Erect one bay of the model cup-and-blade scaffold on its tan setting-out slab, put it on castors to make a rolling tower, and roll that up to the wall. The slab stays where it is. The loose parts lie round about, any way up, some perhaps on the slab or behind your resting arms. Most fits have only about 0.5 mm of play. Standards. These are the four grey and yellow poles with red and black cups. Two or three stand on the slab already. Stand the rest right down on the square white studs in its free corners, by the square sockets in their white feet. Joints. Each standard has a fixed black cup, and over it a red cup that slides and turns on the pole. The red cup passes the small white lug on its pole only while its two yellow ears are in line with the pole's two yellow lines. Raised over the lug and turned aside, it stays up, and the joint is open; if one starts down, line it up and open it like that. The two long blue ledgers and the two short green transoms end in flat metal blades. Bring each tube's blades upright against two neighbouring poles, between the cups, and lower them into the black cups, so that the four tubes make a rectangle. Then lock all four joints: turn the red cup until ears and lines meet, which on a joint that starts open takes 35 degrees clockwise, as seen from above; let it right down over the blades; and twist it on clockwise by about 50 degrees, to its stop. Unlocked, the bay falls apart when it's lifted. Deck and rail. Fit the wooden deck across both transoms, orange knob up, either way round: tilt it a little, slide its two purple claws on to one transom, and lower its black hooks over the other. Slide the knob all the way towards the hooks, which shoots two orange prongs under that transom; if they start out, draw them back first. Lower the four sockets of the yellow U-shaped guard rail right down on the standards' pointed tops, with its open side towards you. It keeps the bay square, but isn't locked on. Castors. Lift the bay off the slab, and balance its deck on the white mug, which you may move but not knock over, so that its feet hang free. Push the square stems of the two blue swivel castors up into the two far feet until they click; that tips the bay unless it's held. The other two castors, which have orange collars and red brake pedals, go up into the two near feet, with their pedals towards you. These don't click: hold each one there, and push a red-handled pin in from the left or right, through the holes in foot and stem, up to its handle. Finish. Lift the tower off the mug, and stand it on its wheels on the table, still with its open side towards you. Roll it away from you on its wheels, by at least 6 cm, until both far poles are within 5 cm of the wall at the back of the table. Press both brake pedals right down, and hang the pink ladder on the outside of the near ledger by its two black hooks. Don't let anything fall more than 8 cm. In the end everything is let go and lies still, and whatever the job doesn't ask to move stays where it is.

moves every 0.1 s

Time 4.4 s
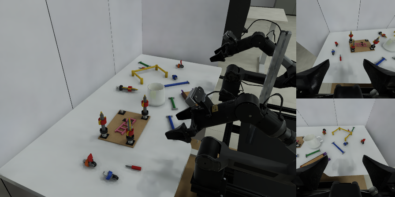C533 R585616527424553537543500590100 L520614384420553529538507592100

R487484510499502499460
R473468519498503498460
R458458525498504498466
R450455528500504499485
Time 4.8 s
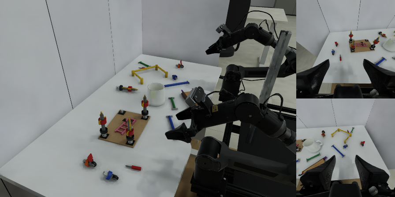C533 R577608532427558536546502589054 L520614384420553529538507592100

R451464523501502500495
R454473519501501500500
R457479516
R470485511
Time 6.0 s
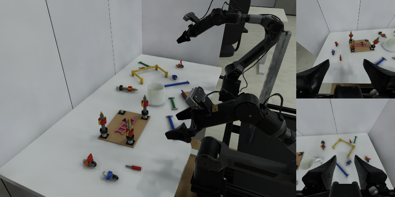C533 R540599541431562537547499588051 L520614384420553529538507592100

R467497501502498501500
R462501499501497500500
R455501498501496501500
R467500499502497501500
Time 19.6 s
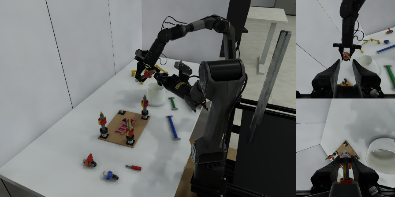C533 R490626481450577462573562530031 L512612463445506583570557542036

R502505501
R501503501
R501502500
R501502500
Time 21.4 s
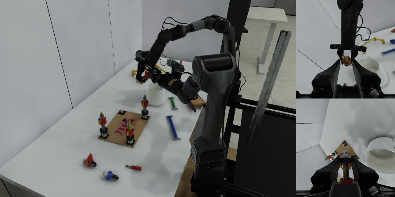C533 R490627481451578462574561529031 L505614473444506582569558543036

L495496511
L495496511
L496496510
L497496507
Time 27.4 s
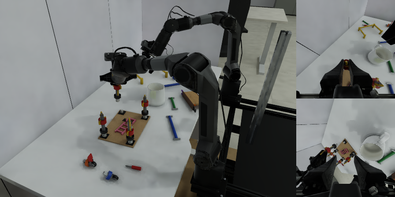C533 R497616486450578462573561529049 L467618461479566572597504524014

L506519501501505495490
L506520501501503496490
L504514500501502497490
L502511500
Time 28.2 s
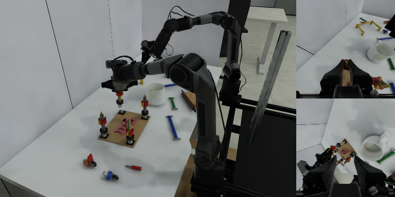C533 R497616486450578462573561529049 L469626462484567573598503520014

L501511500
L501508500
L502505500
L502503500
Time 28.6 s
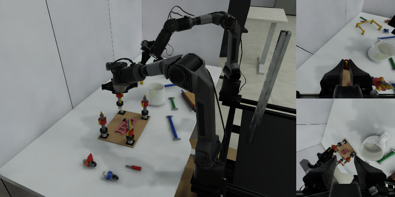C533 R497616486450578462573561529049 L468628462484567573598503520015

L502502499
L502502499
L502502500
L502501500
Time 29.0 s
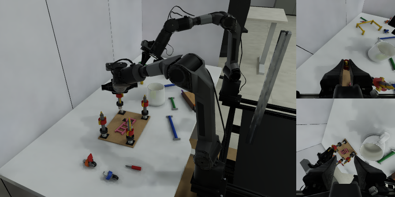C533 R497616486450578462573561529049 L468628462484566573598502520015

L502501500
hold
hold
hold
hold
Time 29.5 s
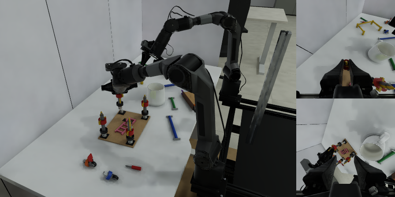C533 R497616486450578462573561529049 L468629462484566573598501521015

hold
hold
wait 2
L501502502498500499490
L503503504
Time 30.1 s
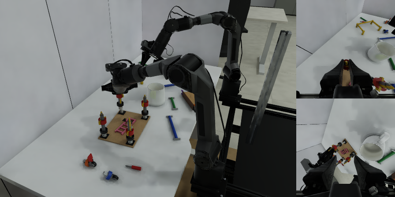C533 R497616486450578462573561529049 L469629461485567573598500521015

L503504505496501499490
L503502507497502500490
L501499506
L500497504
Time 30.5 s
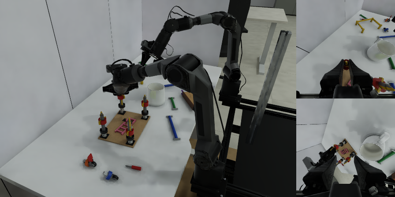C533 R497616486450578462573561529049 L470631462486569571598499520015

L499496503
L499496503
L499496503
L499495503
L500496502
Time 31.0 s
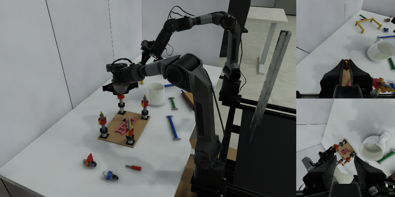C533 R497616486450578462573561529049 L469631463486569571598500519015

L500498501
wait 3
L500501500
L500503501499500501490
L500506500
L500509500
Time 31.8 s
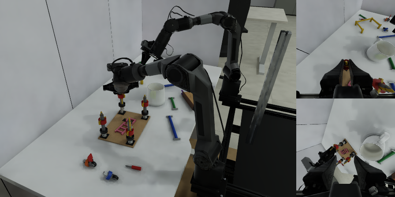C533 R497616486450578462573561529049 L470630464487569571598500518015

L499510499
L499513499
L499514499
L500514499
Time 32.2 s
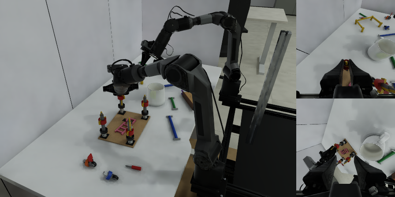C533 R497616486450578462573561529049 L470632463486570570598502517015

L500511499
L500510499
L500510499
L500510499
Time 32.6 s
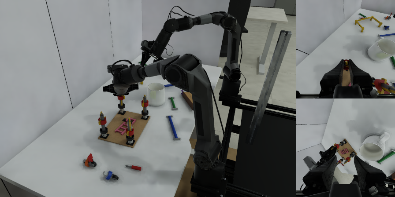C533 R497616486450578462573561529049 L470633464486569571598502517015

L500510499500498498490
L500509499
L501503499
L502501499
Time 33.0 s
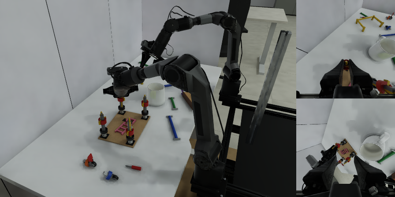C533 R497616486450578462573561529049 L469635464486569571598500519015

L502501499
L502501499
hold
hold
hold
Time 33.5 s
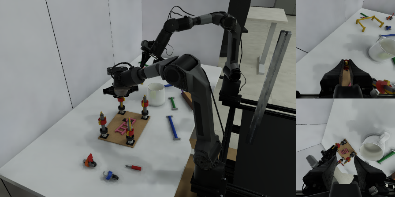C533 R497616486450578462573561529049 L469635463486569571598500520015

L501501499499500500521
L501501499499500500521
L500500500499500500515
L498497501
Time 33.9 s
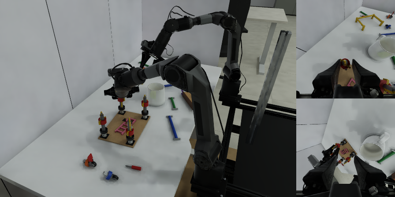C533 R497616486450578462573561529049 L470636463487570570598500519034

L497496501
L497495501
L497495502
L497496502
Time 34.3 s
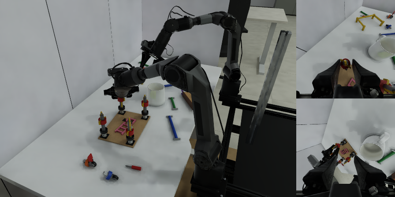C533 R497616486450578462573561529049 L470636463486570570598500519034

L498497501
L501487491
L503475480
L504462473503500503500
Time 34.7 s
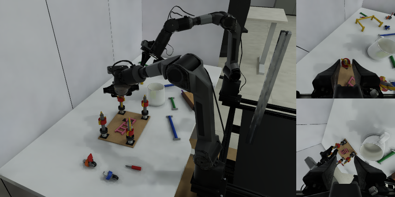C533 R497616486450578462573561529049 L470631461485570570598501519034

L505455471506500506500
L507463468509502511500
L509473465510503514500
L510486461502506513500
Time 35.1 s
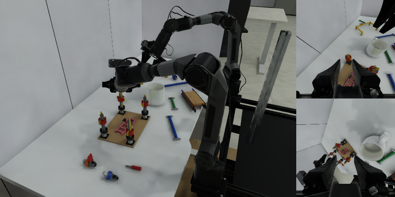C533 R497616486450578462573561529049 L471620451479562575598510519034

L510495458493508511500
L509499467491507507500
L510505466486508505521
L509509462482509504521
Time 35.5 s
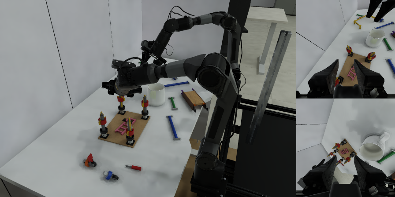C533 R497616486450578462573561529049 L473618438478567571597523508049

L510510458479510504511
L508508456478510504500
L508507456477509504500
L508507456477509504500
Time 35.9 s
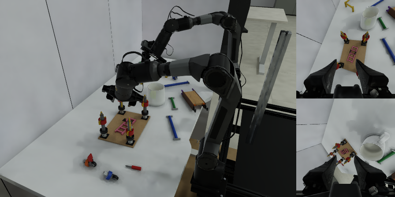C533 R497616486450578462573561529049 L475621425482582554596528490055

L508507456477509504500
L508508456478509504500
L508513457478510502500
L508518459477510500500
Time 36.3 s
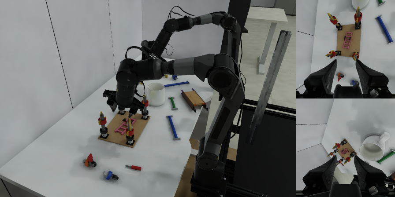C533 R497616486450578462573561529049 L477624411483593534593527473055

L507529469480508494500
L507539478483506489500
L508539487488504488500
L510539497492502487500
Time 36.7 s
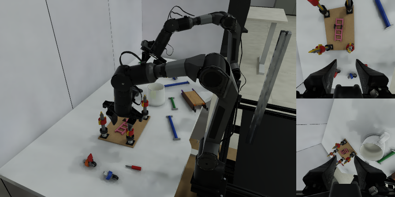C533 R497616486450578462573561529049 L478632405491598519592516464055

L510535504494501488500
L509531507495500489500
L509527506496500491500
L509519507498500494500
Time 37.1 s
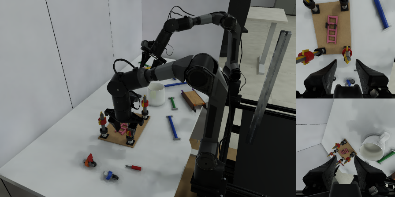C533 R497616486450578462573561529049 L480642407503599514593502463055

L508514508499500497500
L508510508
L507509507
L507509507
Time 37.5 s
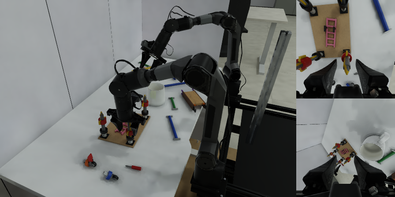C533 R497616486450578462573561529049 L482643410504599514593502462055

L507509506
L507509506
L506508504
L505507501
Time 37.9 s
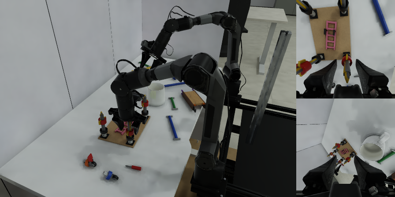C533 R497616486450578462573561529049 L483644413503599514593502463055

L504507499
L504507498
L504506498
L504506498
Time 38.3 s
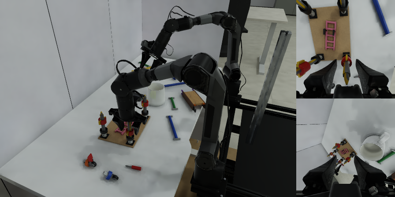C533 R497616486450578462573561529049 L483644412504599514593502463055

L503505499
L502503500
hold
hold
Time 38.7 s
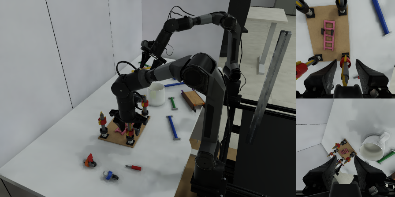C533 R497616486450578462573561529049 L484646412505599513593500463055

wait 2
L499500500499498500500
L497500501499496500500
L497499501500497500495
L497499501500498501495
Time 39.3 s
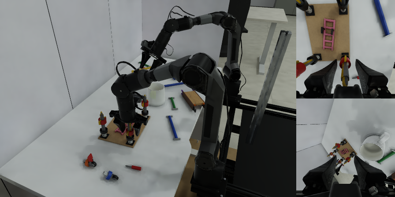C533 R497616486450578462573561529049 L484646412505599512594499465054

L497498501501500501492
L497498501501500501492
L498498501500500501492
L498498501500500501492
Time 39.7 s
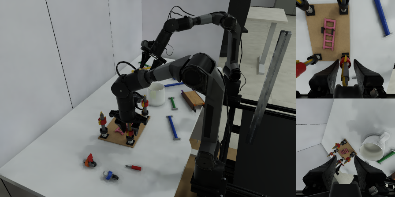C533 R497616486450578462573561529049 L484646412505599512594499466041

L498498501501500501492
L498498501501500501492
L498498500500500500492
L499498500500500500492
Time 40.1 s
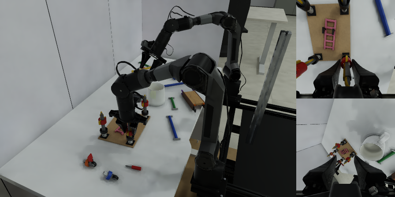C533 R497616486450578462573561529049 L483646412504599512594500466031

L499498500500500500492
L498499500500500500495
L498499500500500501495
L499499500501491501506
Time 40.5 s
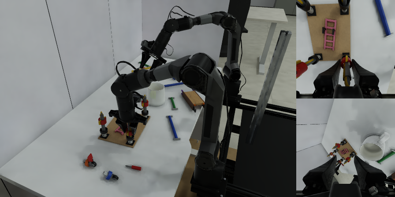C533 R497616486450578462573561529049 L483646413505599512594500466031

L499499500501483500500
L500499500501477500500
L500499500501474500500
L500499500501474501500
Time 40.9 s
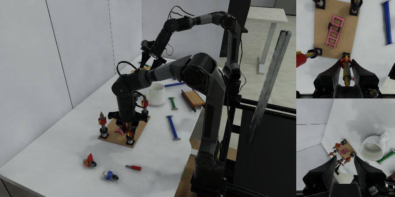C533 R497616486450578462573561529049 L483646413503599513599499489031

L500500500501474501500
L500500500501474501500
L500500500500474501500
L500500500500474501500
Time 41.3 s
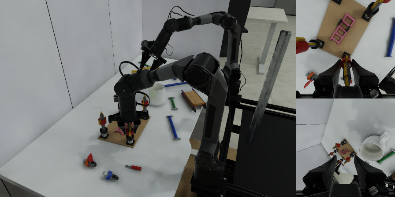C533 R497616486450578462573561529049 L483646413500599513599498515031

L500500499500474502500
L501500499501474502500
L501500499501475502500
L501494500500483501500
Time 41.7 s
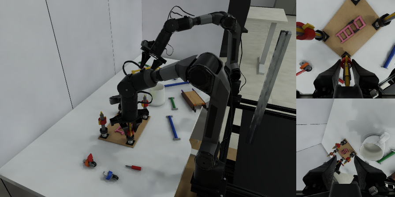C533 R497616486450578462573561529049 L483646413495599512589499545031

L501488500500491501500
L501483500500497501500
L501480500
L501485499
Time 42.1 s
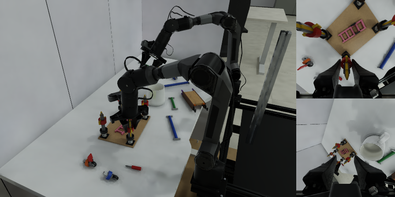C533 R497616486450578462573561529049 L483642413494599511587499549031

L501491499
L501495500
L501496500
L501497500
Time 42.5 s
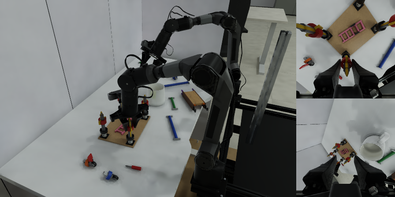C533 R497616486450578462573561529049 L483641413494599512587500549031

L500497500
hold
hold
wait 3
L500500500500493500500
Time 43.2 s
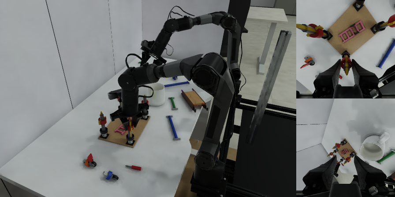C533 R497616486450578462573561529049 L483640413493599511587500550031

L500500500500485500500
L500501500501480500500
L499502499501478499500
L500502499501477500500
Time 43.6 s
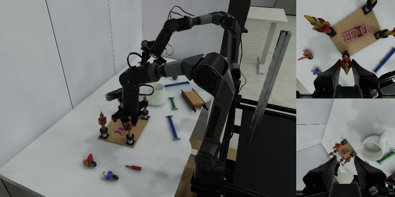C533 R497616486450578462573561529049 L483639413492599510574500567031

L500502499501477500500
L500503499501477500500
L500503499501477500500
L500503499501477500500
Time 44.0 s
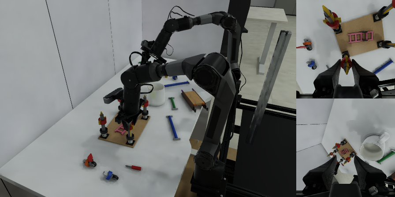C533 R497616486450578462573561529049 L483639413489599507555500584031

L500503499501477500500
L500503499500485500500
L500503499500492500500
L500503500
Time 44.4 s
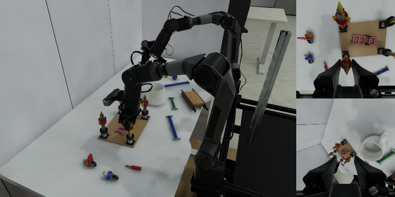C533 R497616486450578462573561529049 L483639413488599506540500592031

L500503500
L501503499
L500503499
L500503500
L500503500
L500502500
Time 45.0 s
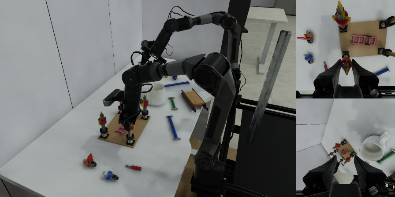C533 R497616486450578462573561529049 L483640413488599506540500592031

hold
hold
hold
R506497513 L500501500500500500525
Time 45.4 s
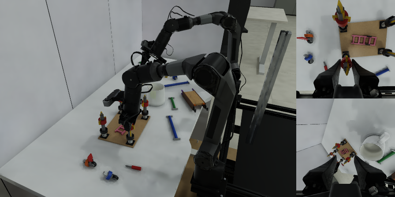C533 R497616486450578462573561529049 L483640413488599506540500592031

R512493527 L500501500500500500525
R514492533 L501501499500500500515
R516490534 L502487499503500504500
R517490534 L501474500505500509500
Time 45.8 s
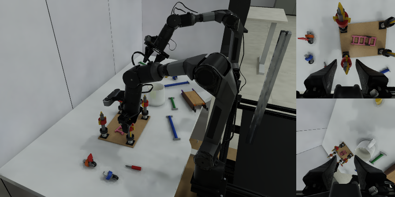C533 R501613498450578463574561529049 L483638413485599507540500592054

R517491532 L500466500507500512500
R511494519 L505463508509504513500
R506497507 L511463514509507514500
R502500499 L511472514507507511500
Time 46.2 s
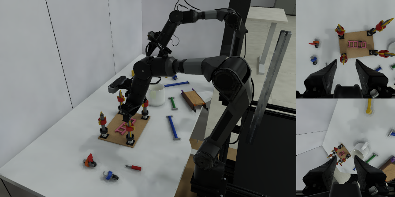C533 R505611505450578463574561529049 L484626415471594517544498590054

R501500498 L516482520505510507495
R501500498 L522490526504513505495
R501500498 L523493526503514503492
L524495528502515503492
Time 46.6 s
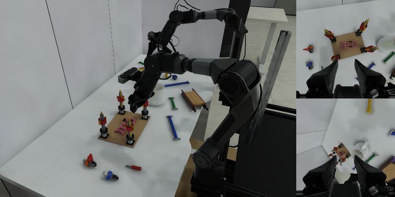C533 R505612505450578462573561529049 L491623423469592525556497582047

L526497530502516503492
L525498529502515502492
L525498530502515502492
L526497531502516502493
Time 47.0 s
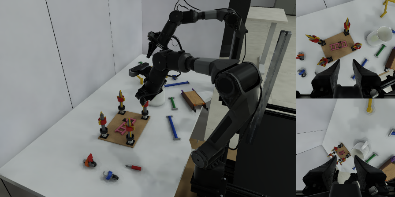C533 R505612505450578461573561529049 L498623432471591531569497572036

L524498529502515502500
L524498531501515502500
L525499533501516503500
L523498532502515503500
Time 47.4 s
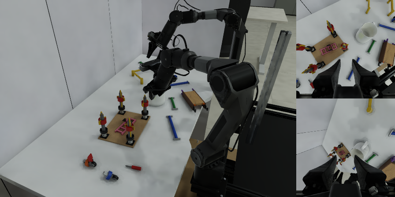C533 R505611505450578461573561529049 L507623441476590536581498559033

L523496533502516502500
L525495535502516502500
L524495533502516502500
L525496534503516502500
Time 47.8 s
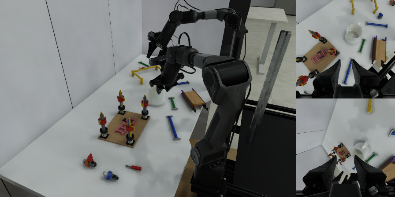C533 R505612505450578461573561529049 L516623452481589542591499542033

L526496535503517502500
L525496533503516502500
L526499534502516501500
L528502535501516501500
